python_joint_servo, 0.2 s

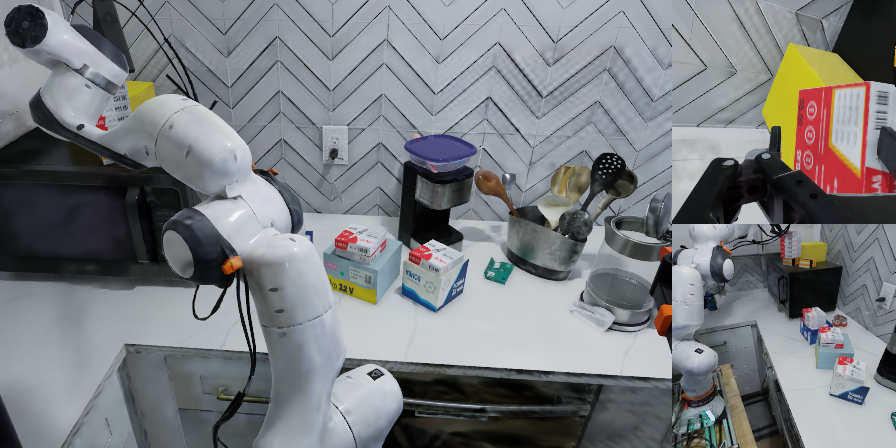R joints 39 21 9 -55 -51 124 -52, 656 470 544, 91 5 -42, -40 -26 -88, 69. Camera -502 21 835, 86 -5 -51, -5 -100 1
arm.servo_j([0.679, 0.368, 0.160, -0.958, -0.898, 2.160, -0.901])
arm.gripper.move(0.069)

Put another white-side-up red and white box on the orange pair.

arm.servo_j([0.672, 0.237, 0.162, -1.120, -0.898, 2.175, -0.866])
arm.gripper.move(0.088)
